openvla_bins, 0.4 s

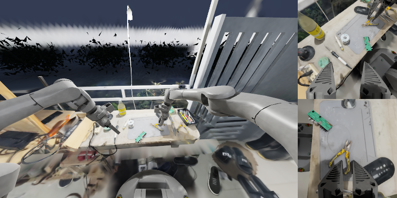R 109 240 815, -17 83 52, -7 -54 84, 38. L -267 222 636, 20 67 71, 76 35 -55, 119. Base. Camera 666, 0 -84 -54

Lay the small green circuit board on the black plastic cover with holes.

126 121 120 127 127 128 86 124 130 131 124 130 127 253 128 128 128
